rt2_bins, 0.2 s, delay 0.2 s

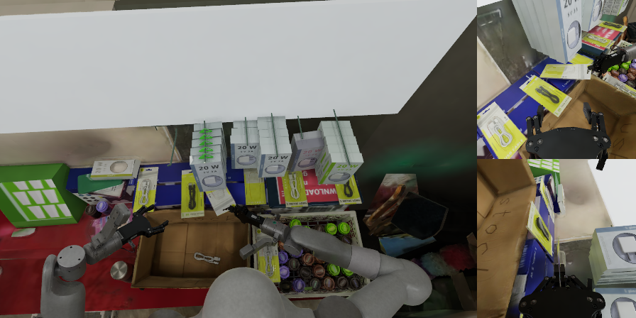R 385 41 288, 51 85 -15, 22 4 97, 1. L 334 280 409, 60 -65 -47, -73 -68 0, 69. Camera 71 11 1237, 49 -1 -87, -5 -100 -2

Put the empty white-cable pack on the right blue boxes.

0 136 118 129 126 124 111 255 128 128 128 128 128 128 2
